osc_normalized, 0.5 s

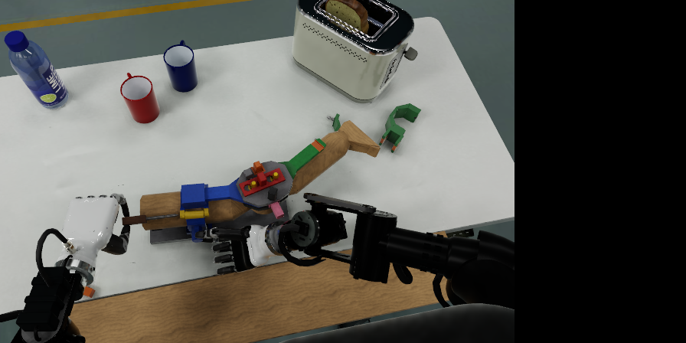R 387 94 78, 57 82 5, 8 0 -100, 19, tips -58 127 175, -65 171 193, -64 126 142, -82 132 131, -102 138 120. L 423 213 122, 26 -44 -86, 95 -5 31, 13, tips 20 128 183, 22 179 192, 28 136 142, 50 141 136, 71 145 129. Camera 98 30 867, 46 -8 -89, -17 -99 0

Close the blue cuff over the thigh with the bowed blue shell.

[0.000, 0.000, 0.000, 0.000, 0.000, 0.000, 1.00, 0.000, 0.000, 0.000, 0.000, 0.000, 0.000, 0.000, 0.000, 0.000, 0.000, 0.000, 0.000, 0.000, 0.000, 0.000, 0.011, -0.010, -0.004, -0.084, 0.011, -0.078, 1.00, 0.000, 0.000, 0.000, 0.000, 0.000, 0.000, 0.000, 0.000, 0.000, 0.000, 0.000, 0.000, 0.000, 0.000, 0.000]
